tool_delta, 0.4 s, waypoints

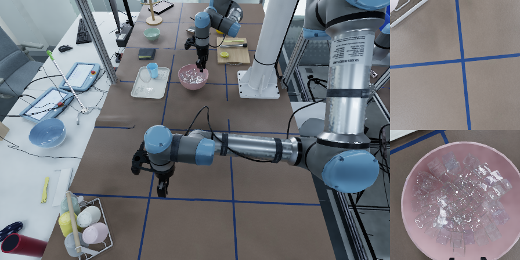R 38 859 1077, 3 100 -3, 43 1 90, 34. L -116 785 312, -3 100 -1, 12 1 99, 88. Camera 1017, -1 82 58, 100 1 0

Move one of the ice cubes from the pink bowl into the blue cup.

R494492572506499507501
